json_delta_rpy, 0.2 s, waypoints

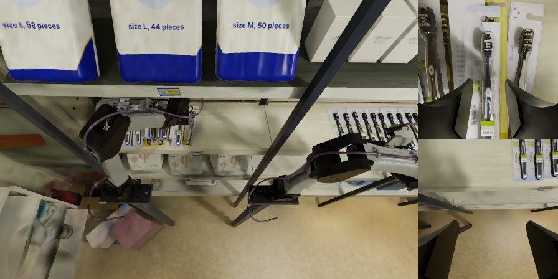R 99 -591 229, 82 -2 -58, -2 -100 0, 87. L 355 104 49, 69 -3 -72, -4 -100 1, 42. Camera -197 -26 898, 46 -1 -89, 1 -100 2

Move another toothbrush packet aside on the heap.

{"right": {"position": {"x": 0.1, "y": 0.1, "z": 0.2}}, "left": {"position": {"x": -0.5, "y": 7.7, "z": 34.6}, "rotation": {"roll": 1.3, "pitch": -0.3, "yaw": 1.8}}}
